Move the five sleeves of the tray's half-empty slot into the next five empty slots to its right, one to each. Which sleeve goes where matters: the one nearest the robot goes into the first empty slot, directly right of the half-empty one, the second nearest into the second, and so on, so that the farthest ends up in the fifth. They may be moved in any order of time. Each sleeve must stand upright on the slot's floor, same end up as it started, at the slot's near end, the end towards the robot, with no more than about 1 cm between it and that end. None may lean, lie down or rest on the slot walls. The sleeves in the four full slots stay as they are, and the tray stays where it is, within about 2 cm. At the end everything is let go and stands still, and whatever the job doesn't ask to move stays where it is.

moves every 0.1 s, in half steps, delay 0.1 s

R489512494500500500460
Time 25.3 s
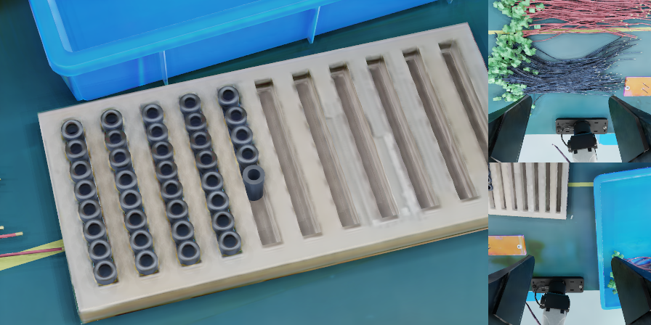C560 R561628358487589543595499531087 L397623302485586548595500530087

R477524488499502502460
R459542478499502502460
R448542474505504504477
R460522482509506503485
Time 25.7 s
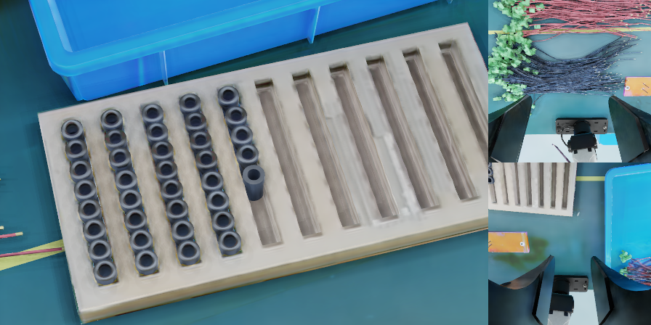C560 R556636355486591538594501533035 L397623302485586548595500530087

R461520491511510504500
R454528497511512504500
R451538494509510503500
R446540497509512505500
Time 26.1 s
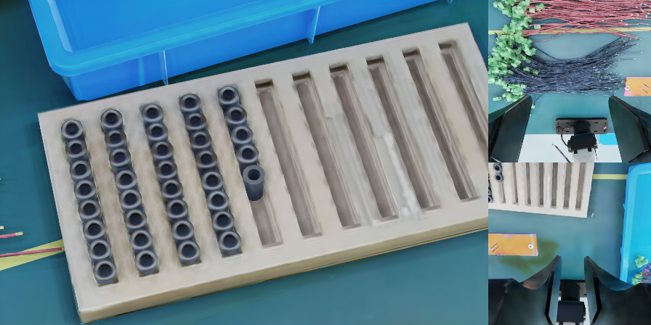C560 R548643352485591538594501533026 L397623302485586548595500530087

R444538504511514506500
R439540507511512506500
R457522509511512506500
R457522515511512506500
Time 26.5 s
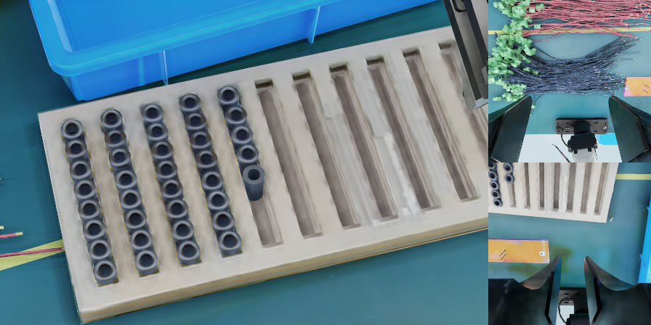C560 R539652349485592537595502532026 L397623302485586548595500530087

R451530519511512506500
R437546517507510504500
R452538516504510501500
R450540523504512501500
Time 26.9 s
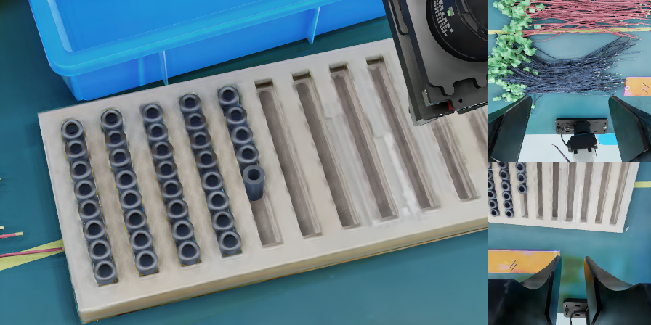C560 R531658350484591539595504531026 L397623302485586548595500530087

R446540528506512502500
R434550526505510504500
R453538520504508501500
R454536524506510502500
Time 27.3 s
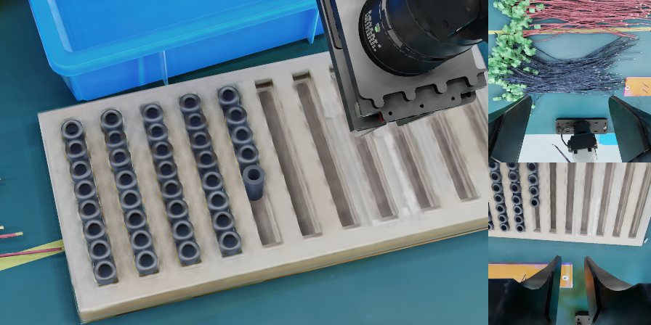C560 R523665352484591539596504529026 L397623302485586548595500530087

R447536531505510504500
R441542531505508504500
R443542531504508501500
R450528529506508502500
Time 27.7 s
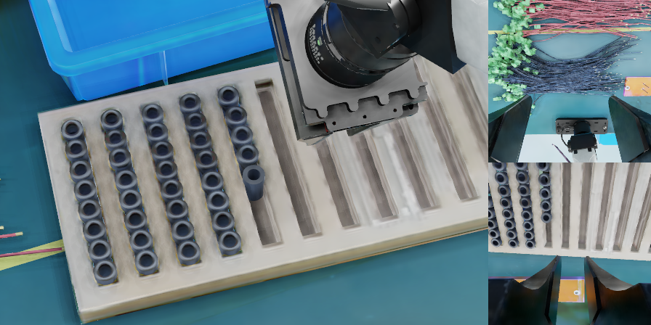C560 R515673355485591538596505527026 L397623302485586548595500530087

R456516529507508504500
R458504530509506505500
R464494530511506506500
R467492529511504506500
